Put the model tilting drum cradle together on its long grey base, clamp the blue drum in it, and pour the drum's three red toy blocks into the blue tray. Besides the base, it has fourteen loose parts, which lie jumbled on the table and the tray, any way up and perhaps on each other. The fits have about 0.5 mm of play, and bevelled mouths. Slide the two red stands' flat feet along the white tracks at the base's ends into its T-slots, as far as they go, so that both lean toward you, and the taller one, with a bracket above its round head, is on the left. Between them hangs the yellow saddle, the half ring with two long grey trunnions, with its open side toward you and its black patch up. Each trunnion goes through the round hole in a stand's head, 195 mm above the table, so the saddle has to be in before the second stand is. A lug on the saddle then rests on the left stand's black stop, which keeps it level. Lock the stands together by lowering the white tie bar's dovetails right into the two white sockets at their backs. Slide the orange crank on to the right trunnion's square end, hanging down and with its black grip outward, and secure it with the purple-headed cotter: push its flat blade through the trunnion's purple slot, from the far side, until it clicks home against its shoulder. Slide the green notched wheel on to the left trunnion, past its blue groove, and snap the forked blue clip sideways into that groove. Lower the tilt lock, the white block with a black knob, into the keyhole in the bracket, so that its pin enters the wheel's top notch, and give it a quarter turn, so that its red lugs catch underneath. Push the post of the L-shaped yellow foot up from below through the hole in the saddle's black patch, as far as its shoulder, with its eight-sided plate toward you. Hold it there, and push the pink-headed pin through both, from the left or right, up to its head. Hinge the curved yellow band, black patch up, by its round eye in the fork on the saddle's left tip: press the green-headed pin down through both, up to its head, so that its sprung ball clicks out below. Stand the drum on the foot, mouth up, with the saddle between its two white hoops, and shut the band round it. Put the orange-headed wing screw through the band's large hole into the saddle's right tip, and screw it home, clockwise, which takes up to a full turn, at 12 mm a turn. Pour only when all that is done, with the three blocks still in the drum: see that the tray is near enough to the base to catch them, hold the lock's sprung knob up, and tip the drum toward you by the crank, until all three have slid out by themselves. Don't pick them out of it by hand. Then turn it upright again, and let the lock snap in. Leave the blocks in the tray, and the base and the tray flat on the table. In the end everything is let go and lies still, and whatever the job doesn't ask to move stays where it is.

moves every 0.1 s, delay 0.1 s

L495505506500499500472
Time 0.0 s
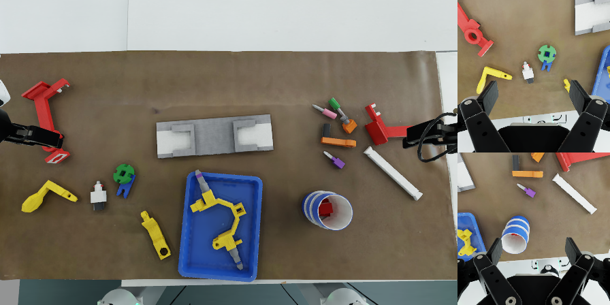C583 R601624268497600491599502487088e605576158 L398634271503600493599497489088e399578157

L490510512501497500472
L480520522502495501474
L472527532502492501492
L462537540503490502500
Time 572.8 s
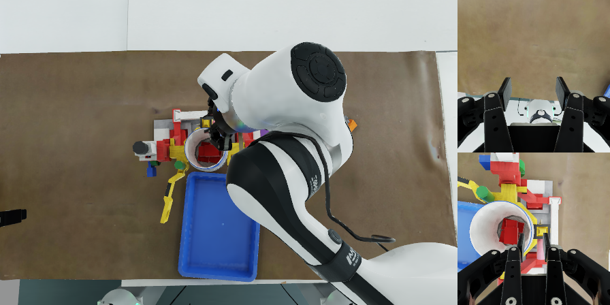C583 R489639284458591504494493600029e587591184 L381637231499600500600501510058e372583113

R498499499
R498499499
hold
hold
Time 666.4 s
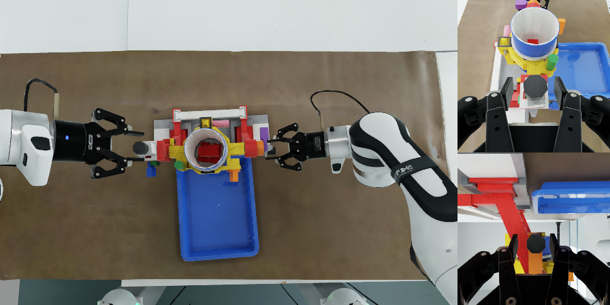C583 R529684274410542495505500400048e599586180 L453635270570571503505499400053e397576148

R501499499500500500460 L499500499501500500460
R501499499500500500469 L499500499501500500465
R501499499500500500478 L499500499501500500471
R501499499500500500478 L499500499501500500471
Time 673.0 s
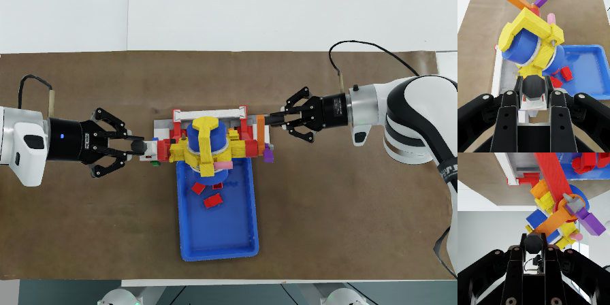C583 R528650289409542495505500400023e600585179 L454631269570571503505499400029e397576148

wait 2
R499509506
R499517511
R498528514
R497537517
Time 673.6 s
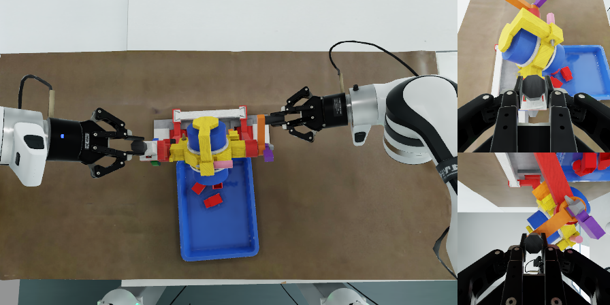C583 R529652290410543496504500400023e600586180 L454631269570571503505499400029e397576148

R496543514
R495546510501497502490
R494546503501497502490
R494543496501497503490
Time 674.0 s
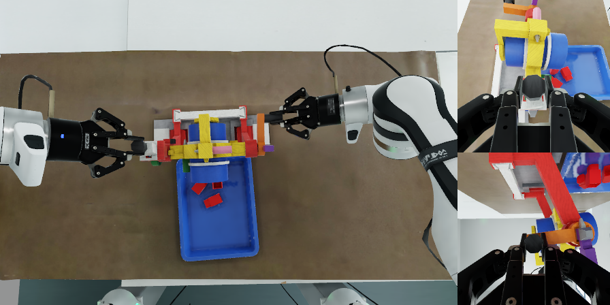C583 R530663293411545497503498400023e600589184 L454631269570571503505499400029e397576148

R494538490502497503490
R494534485502498504490
R495529480502500504490
R495526476502501504490
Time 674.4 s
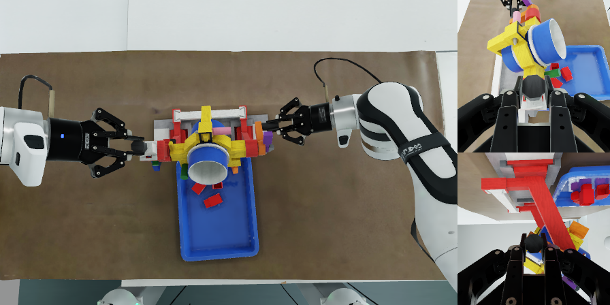C583 R530675290411546493506497400023e599591187 L454631269570571503505499400029e397576148

R496520473503502505490
R497515471503503504490
R498510473503504504490
R498506474503504503490
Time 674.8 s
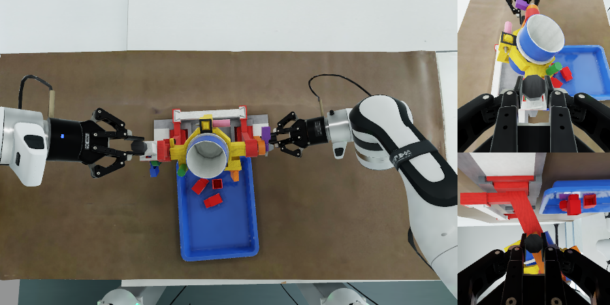C583 R530682281411545491509497400023e599590186 L454631269570571503505498400029e397576148

R497503479503504503490
R497501482503504504490
R496500487503504504490
R496500491503504504490
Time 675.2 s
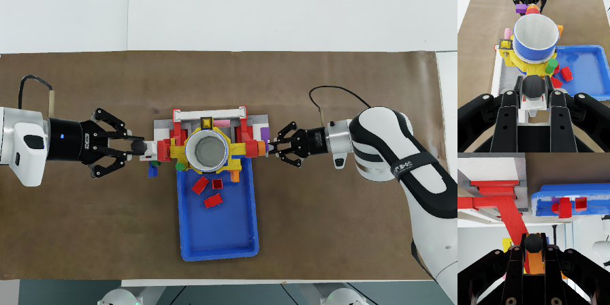C583 R530683275411546491508497400023e599587182 L454631269570571503505499400029e397576148

R496499495503504504490
R496499497502504504490
R496499498502503504490
R496499499502503504490
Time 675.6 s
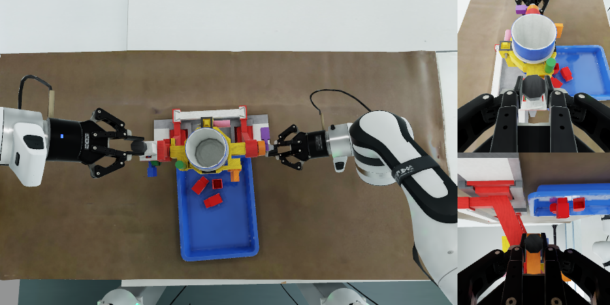C583 R530683273411545492508497400023e599586180 L454631269570571503505499400029e397576148

R496499499502503504490
R496499499502503503490
R497499499502502502490
R498499499
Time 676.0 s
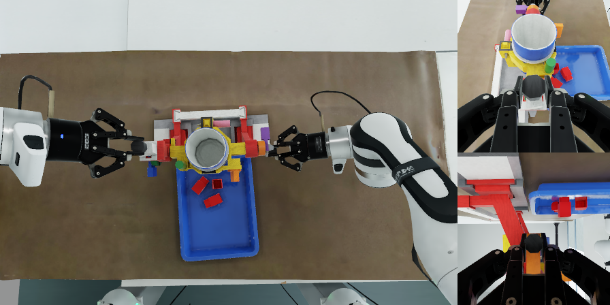C583 R530684273410543494506499400023e599586180 L454631269570571503505499400029e397576148

R498499499
R498499499
R498499500
R498499500
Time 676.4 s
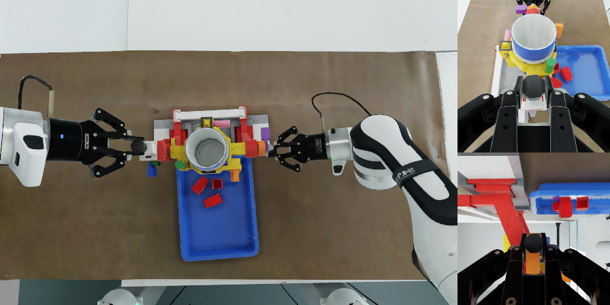C583 R530684273410543496505500400023e600586179 L454631269570571503505499400029e397576148

R498499500
R498499500
R498499500
R498499500
R498499500
R499499500 L500504501
L500507501
L500508500
L500509501
L501510501
L501510501
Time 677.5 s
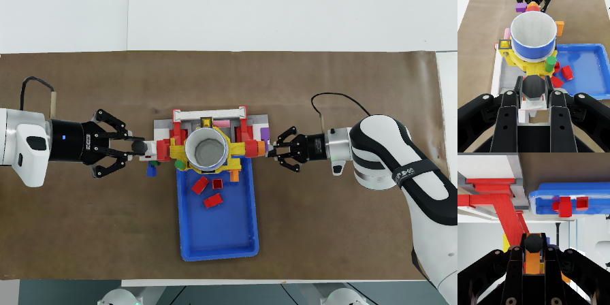C583 R529684273410543496505500400023e599586179 L454633269570571503505499400029e397576148

L501508501
L501506501
L501504501
L501503501
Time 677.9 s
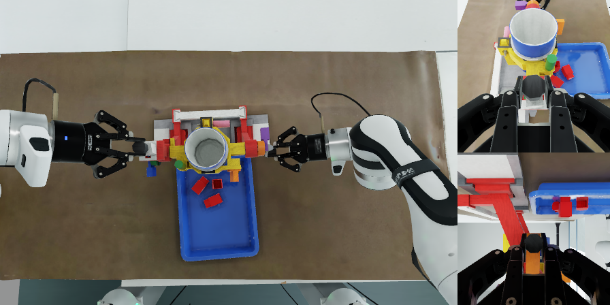C583 R529684273410543496505500400023e599586179 L453634269570571503505499400029e397576148

L501503501
L502502501
L502502501
L501501501
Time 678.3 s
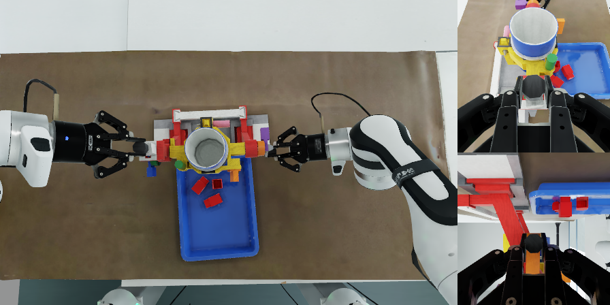C583 R529684273410543496505500400023e599586179 L453635269570571503505499400029e397576148

L501501501
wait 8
R499499501500500500518 L501500501500500500518
R499499501500500500518 L501500501500500500518
R499499501500500500518 L501500501500500500518
R500501502500500500511 L500501501501500500511
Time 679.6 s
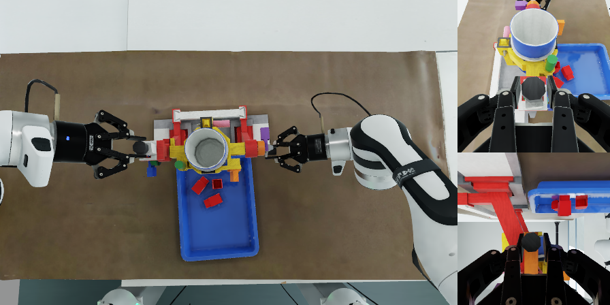C583 R529683272409542495506500400035e600586179 L454635269571571503505499400042e397576148

R503504503 L498501501
R504505503 L498501501
R504505503 L498501501
R503505502 L498502501
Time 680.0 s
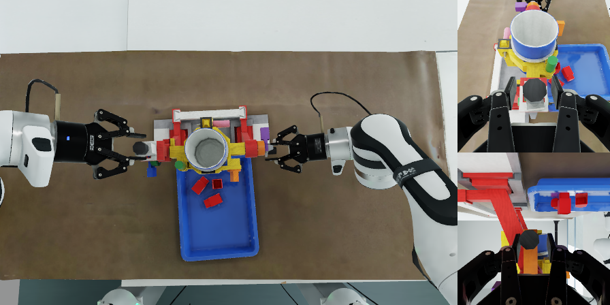C583 R529682273409542494506500400040e600586179 L454635269571570503505499400047e397576148

R502505502 L498502500
R501504501 L498502500
R500503501 L499502499
R500502502 L499502499
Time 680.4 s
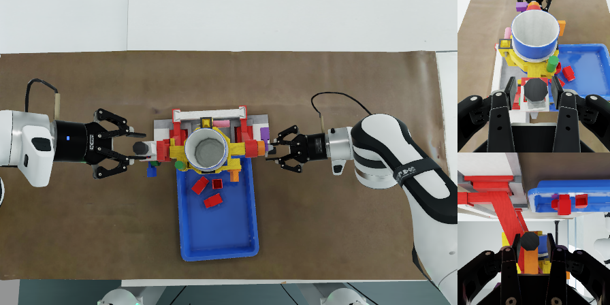C583 R529683273409542494506500400040e600586180 L454635270571570503505500400047e397576148

L499501499
hold
hold
hold
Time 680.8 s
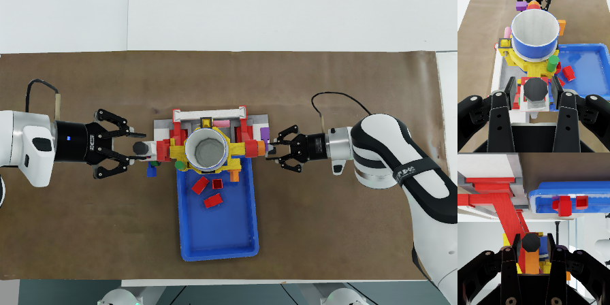C583 R529683273409542495505500400040e600586180 L454635270571570503505500400047e397576148

hold
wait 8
R506497500
R511495500
R516492500
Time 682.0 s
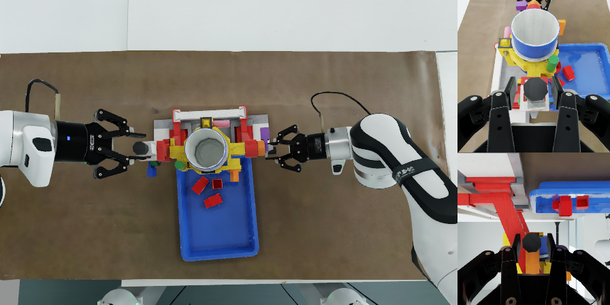C583 R529683274410542495505500400040e600586180 L454635270571571503505500400047e397576148

R519490498
R520488496 L495495499
R522486493 L490491499
R525484491 L486486499
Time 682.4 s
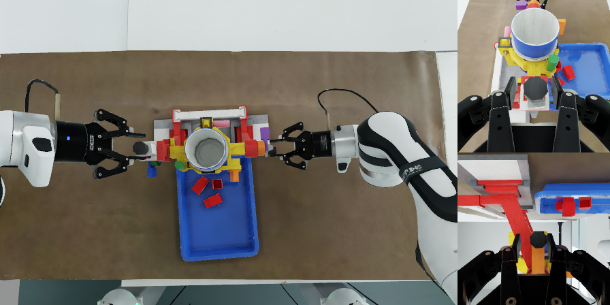C583 R533683276409542497503501400040e600586180 L453635270571571504505500400047e397576148

R529481489500497499500 L483481498
R538475485504493497500 L477477495498499499500
R545470481509489494500 L471474492497497499500
R552464475517482490500 L461480485496490499500
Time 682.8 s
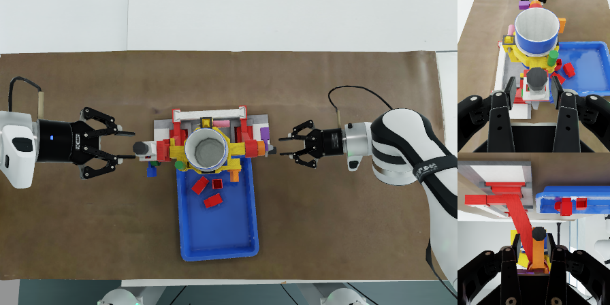C583 R541680276410544496506503400040e602585179 L448631270571571505506501400047e395576146

R556461469523477487500 L455486478494484499500
R559458464527473484500 L445495465492475500500
R560458461530470482500 L437504455491467502500
R561458460530468480500 L434509448490460506500
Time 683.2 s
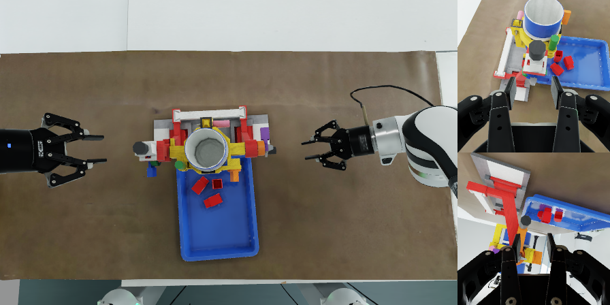C583 R557671272419557489529524407040e605581171 L432628266567573514523497403047e390576136

R562459459529467480500 L435510443488457510500
R563460459527467479500 L441510445486456514500
R565461459526466478500 L444510451484455516500
R566461459524466476500 L449511460482455516500
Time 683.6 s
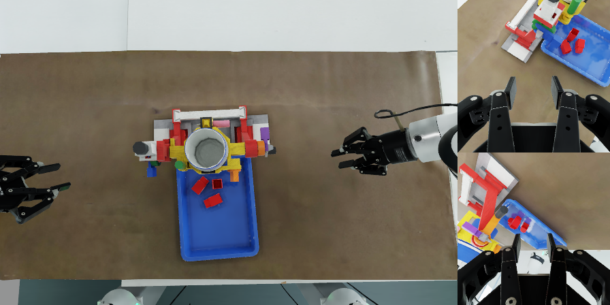C583 R575661264438577486564540434040e607576159 L410631251548583528562491422047e387579114

R566461458522466475500 L451512466480455516500
R563463459519469475500 L455512470478458514500
R560465460517471475500 L459510473477460512500
R554471462513475477500 L464507477479464509500
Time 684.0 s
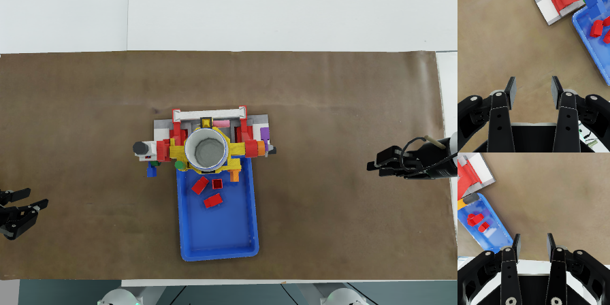C583 R593649257464593490590532470040e608574146 L395635240519595526590493457047e396581104

R549476462510477479500 L468503482481467508500
R541482464507481481500 L474502488483472506500
R535486467506484483500 L478501492485475505500
R529490470504488486500 L483501496487480504500
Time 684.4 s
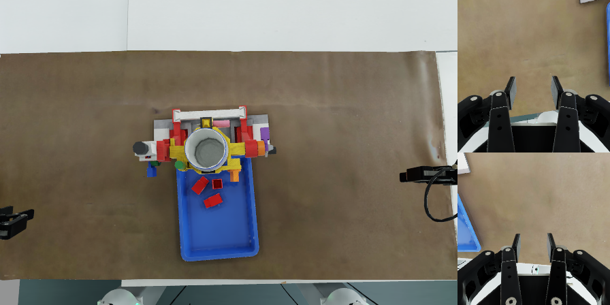C583 R606641252484599496599516495040e608573136 L386637233505599513599496488047e401580106

R525492473503490488500 L486501498489483503500
R522495475502493490500 L490500499491487502500
R519497477502495491500 L492499500492489501500
R516498479501496492500 L494498500493491501500
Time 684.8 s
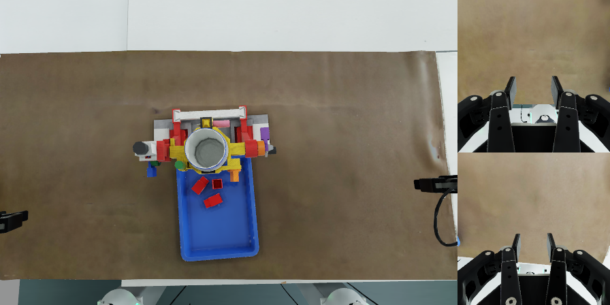C583 R612638249493600499600507506040e608574131 L382638231501600505600499502047e402579109

R515499480501497493500 L495497501494492501500
R513500482501498494500 L496497502495494501500
R511501482501499495500 L498498502496495501500
R510501483501499496500 L498498502496496501500
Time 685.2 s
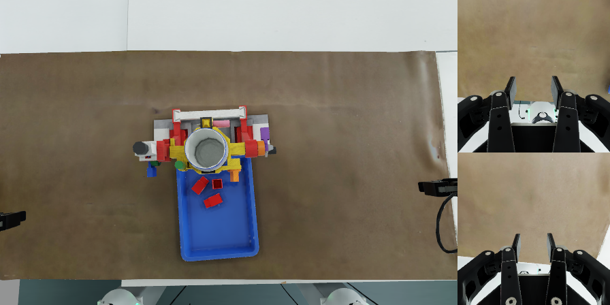C583 R613637248497600499600503509040e608574129 L381638231501600503600499506047e402578111

R510501483501500496500 L499498502496496501500
R510501483501500496500 L499498502497496500500
R510501484501500496500 L499498503497497500500
R508501485501500497500 L499499503
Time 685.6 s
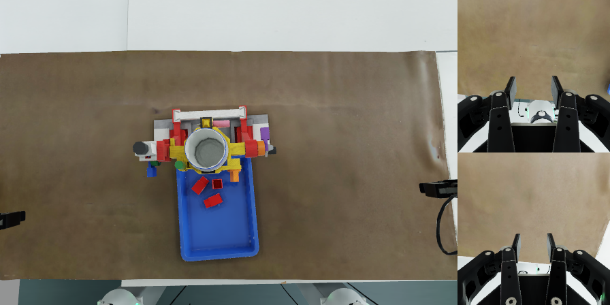C583 R614637247498600499600502509040e608574128 L381638231500600501600500508047e403578112

R505500489
R502500494
hold
R500501502 L500499498
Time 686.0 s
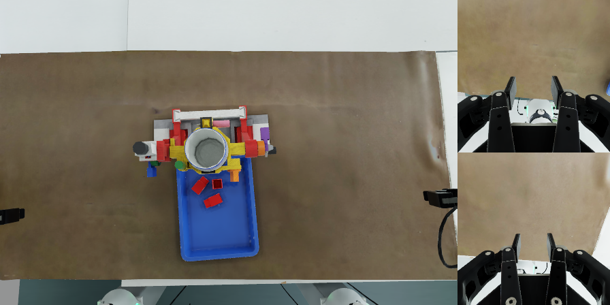C583 R616637243500600500600500509040e607574124 L381638232500600499600500510047e403577115

R501501504 L500499498
R501501504 L500499498
R501500504 L501500498
R501500504 L501500498
R501500504 L501500498
R500500504 L501500498
R500500504 L501500498
R500500503 L501500498
R500500503 L501500498
